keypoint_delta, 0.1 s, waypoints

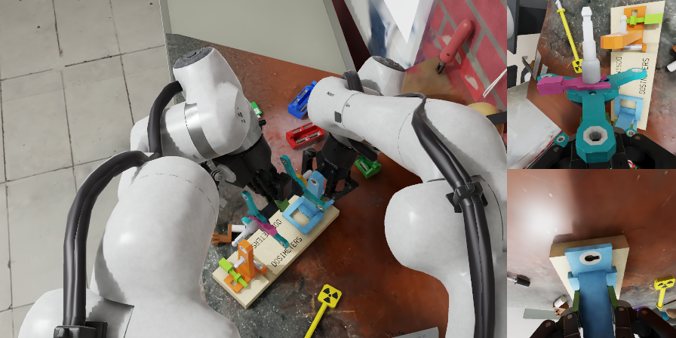R 134 1136 610, -35 87 -36, 72 0 -70, 35. L 47 990 520, 41 86 -29, -66 50 55, 22. Camera 1208, 0 86 51, 100 0 0

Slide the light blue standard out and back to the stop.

R503500506525500474476500523 L499501499516488488487510512
